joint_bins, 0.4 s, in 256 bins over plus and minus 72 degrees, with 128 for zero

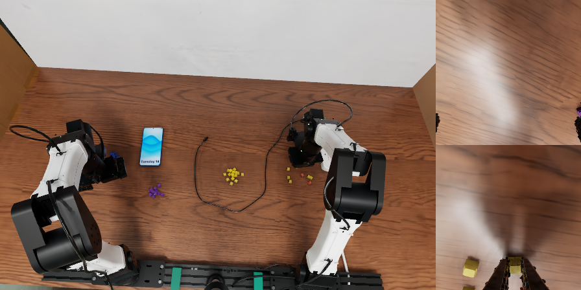R joints -3 119 80 -51 -1 -15, 371 -271 13, -2 0 -100, 19 -98 -1, 7. L joints 23 93 62 -60 1 0, 250 355 87, -1 -1 -100, 39 -92 0, 94. Camera -13 16 884, 46 0 -89, 5 -100 2

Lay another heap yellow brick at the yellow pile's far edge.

131 117 129 124 128 136 5 128 128 128 128 128 128 254
